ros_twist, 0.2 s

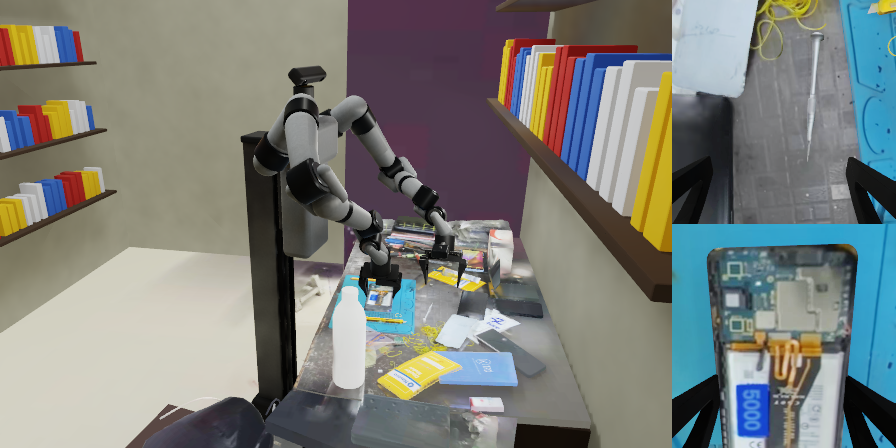R 294 -66 30, -6 24 -97, 98 21 -1, 74. L 464 -22 80, 7 -35 -93, -100 -5 -5, 86. Base. Camera 653 -1325 725, -35 87 -34, 93 37 0

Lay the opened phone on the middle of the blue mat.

right_twist: {linear: {x: -0.004, y: 0.001, z: -0.022}, angular: {x: -0.01, y: 0.01, z: -0.01}}
right_gripper: {position: 0.032}
left_twist: {linear: {x: -0.001, y: -0.062, z: -0.006}, angular: {x: -0.13, y: 0.06, z: -0.06}}
left_gripper: {position: 0.087}
cmd_vel: {linear: {x: 0.000, y: 0.000}, angular: {z: 0.00}}
